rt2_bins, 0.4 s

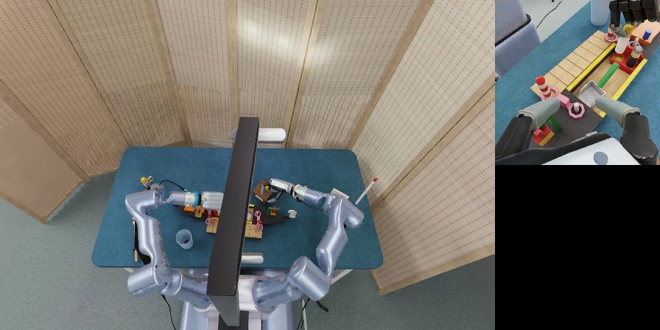R 421 -125 177, -48 66 -58, 82 58 -2, 38, tips 3 69 132, 5 129 139, -7 87 84, -25 86 81, -44 91 80. L 394 104 108, 20 -6 -98, -4 -100 6, 19, tips -1 72 135, 1 116 142, 11 83 87, 29 83 82, 48 89 80. Camera -164 -31 1333, 55 0 -83, 2 -100 2

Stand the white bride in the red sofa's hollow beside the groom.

0 128 128 128 128 128 128 144 128 128 128 128 128 128 128 128 128 128 128 128 128 128 128 131 130 119 124 129 128 255 128 128 128 128 128 128 128 128 128 128 128 128 128 128 128
